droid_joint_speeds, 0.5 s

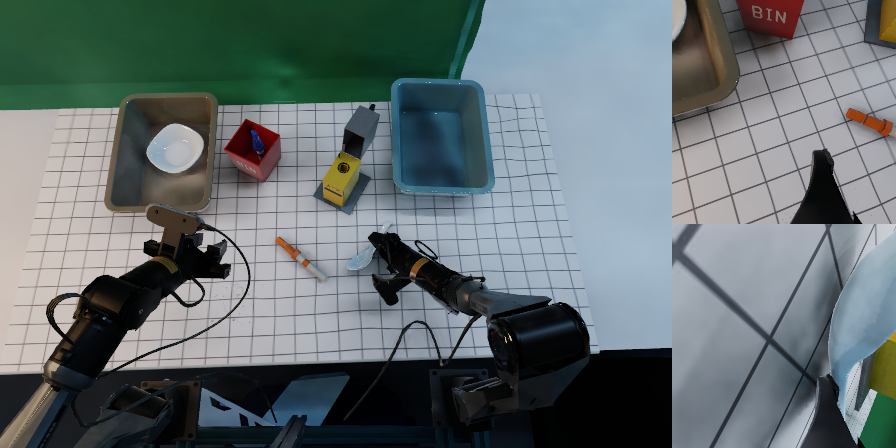R joints 9 101 -23 -36 -40 -82, 317 -142 31, 62 53 -58, 38 44 81, 40. L joints -22 62 -49 -2 42 -3, 276 178 204, 57 -25 -78, -34 -94 5, 42. Camera 73 -32 878, 33 -2 -94, -3 -100 1

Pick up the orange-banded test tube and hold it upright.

[-0.15, -0.37, 0.10, -0.44, 0.17, 0.38, 0.58, -0.25, 0.43, -0.26, 0.01, 0.21, -0.82, 0.58]
